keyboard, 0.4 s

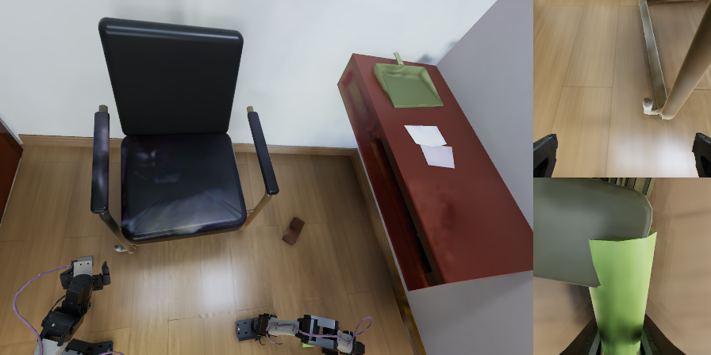R 671 1444 -25, -1 100 -1, 2 -1 -100, 22. L -341 1169 223, -16 58 80, 98 1 19, 90. Camera 1460, 23 84 50, 96 -26 0

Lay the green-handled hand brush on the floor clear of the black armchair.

R> w1 j1 z39
